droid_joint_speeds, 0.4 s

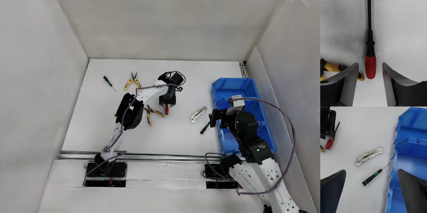R joints 21 28 42 -36 8 3, 219 -244 243, 91 20 -36, 21 -98 0, 89. L joints -41 138 121 -62 -10 -40, 380 -8 39, 26 1 -97, 2 -100 0, 43. Camera -165 34 972, 50 0 -87, 1 -100 1

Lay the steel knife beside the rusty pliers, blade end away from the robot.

[0.00, 0.00, 0.00, 0.00, 0.00, 0.00, 0.00, -0.25, 0.07, 0.33, 0.04, -0.08, 0.33, 0.40]
